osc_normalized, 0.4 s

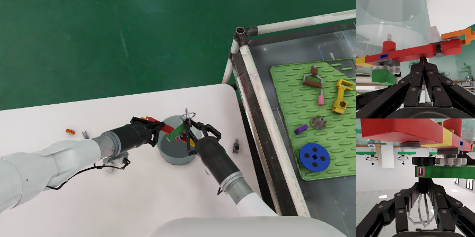R 583 -31 196, 83 49 -26, -51 86 1, 15. L 592 57 155, 51 -51 -69, 73 69 3, 0. Camera 235 -3 1037, 40 1 -92, 2 -100 0

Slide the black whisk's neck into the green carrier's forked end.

[-0.018, 0.028, 0.001, 0.000, 0.000, 0.000, 1.00, 0.000, 0.000, 0.000, 0.000, 0.000, 0.000, 1.00]
